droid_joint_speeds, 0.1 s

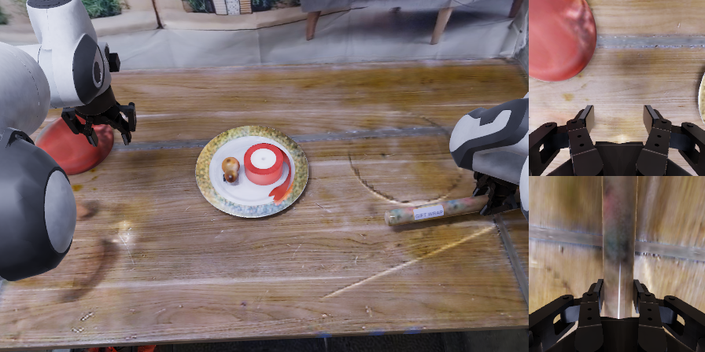R joints -19 28 -5 -119 5 147 10, 533 -490 52, 0 1 -100, -99 -12 0, 31. L joints 0 32 3 -96 -2 128 -41, 677 278 141, 0 0 -100, 0 -100 0, 56. Camera 33 0 899, 57 -4 -82, -6 -100 0

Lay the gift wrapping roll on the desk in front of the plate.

[0.12, -0.39, 0.00, -0.21, -0.07, -0.18, 0.18, 1.00, 0.00, 0.00, 0.00, 0.00, 0.00, 0.00, 0.00, 0.34]
